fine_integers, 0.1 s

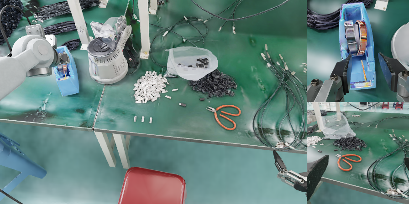R 422 -323 192, 94 27 -21, 28 -96 0, 100. L 694 443 138, 56 20 -80, 34 -94 1, 36. Camera 109 21 835, 54 7 -84, 12 -99 0
42230,-32327,19219,-22983,-3210,-18473,10040,69446,44316,13764,-28440,-5033,-9446,3639

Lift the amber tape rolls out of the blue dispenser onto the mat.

42230,-32327,19219,-22983,-3210,-18473,10040,69996,45234,13853,-28269,-5104,-9550,3746
